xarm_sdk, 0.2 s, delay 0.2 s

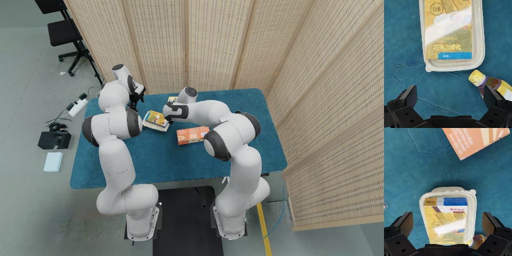R 546 82 161, 14 35 -93, -92 38 0, 85. L 640 306 159, -8 -17 -98, -92 38 1, 85. Camera -187 -4 1255, 51 -3 -86, -3 -100 2
right.set_servo_cartesian([545.8, 81.7, 161.4, 179.8, 22.0, -112.5])
right.set_gripper_position(847)
left.set_servo_cartesian([639.5, 306.2, 159.5, 179.7, -10.8, -112.4])
left.set_gripper_position(848)

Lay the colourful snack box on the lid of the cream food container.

finish()
